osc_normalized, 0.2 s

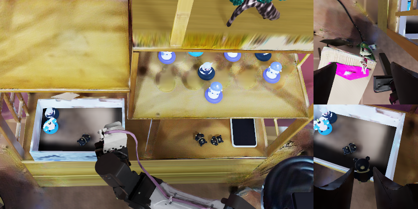R 260 25 130, 86 30 -41, 31 -95 -4, 30. L 280 391 308, 45 -4 -89, -3 -100 3, 87. Camera -110 -6 1166, 43 -10 -90, -3 -100 9

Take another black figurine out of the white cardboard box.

[-0.060, -0.119, 0.012, 0.013, -0.034, 0.083, 0.73, 0.000, 0.000, 0.000, 0.000, 0.000, 0.000, -1.00]
